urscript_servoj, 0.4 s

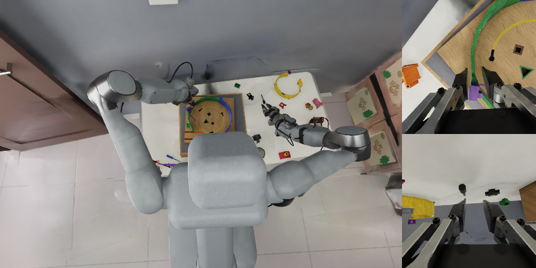R joints 5 24 -94 87 -83 -20 -10, 536 -376 49, 79 17 -59, -14 99 9, 30. L joints -51 -72 118 -96 -130 23 -8, 508 78 156, 19 -17 -97, -65 -76 1, 22. Camera -43 50 1316, 31 -1 -95, -5 -100 0
servoj([0.0897, 0.4161, -1.6399, 1.5195, -1.4549, -0.3519, -0.1800]) # right
rq_move(179) # right
servoj([-0.8958, -1.2517, 2.0663, -1.6695, -2.2630, 0.3968, -0.1424]) # left
rq_move(200) # left

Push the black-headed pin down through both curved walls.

servoj([0.0594, 0.4472, -1.6537, 1.4747, -1.4892, -0.4054, -0.2162]) # right
rq_move(177) # right
servoj([-0.8883, -1.2566, 2.0674, -1.6640, -2.2593, 0.3917, -0.1447]) # left
rq_move(197) # left
